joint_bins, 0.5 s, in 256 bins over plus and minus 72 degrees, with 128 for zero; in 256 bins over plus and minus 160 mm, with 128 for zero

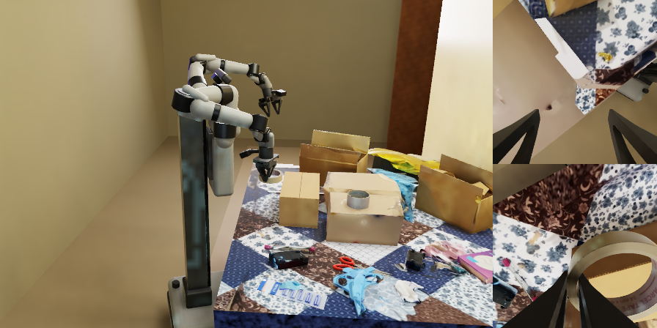R joints -88 137 -92 -135 -31 -56 -60, 144 -347 190, 0 -1 -100, 68 73 0, 11. L joints -127 79 -112 -103 49 33 -63, 369 303 282, 18 -30 -94, -86 -51 -1, 70. Torso joints 558. Base. Camera -340 -1998 878, 22 91 -34, 97 -24 0

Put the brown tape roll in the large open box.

134 83 147 132 162 161 107 0 128 128 128 128 128 128 128 198 128 128 128 128
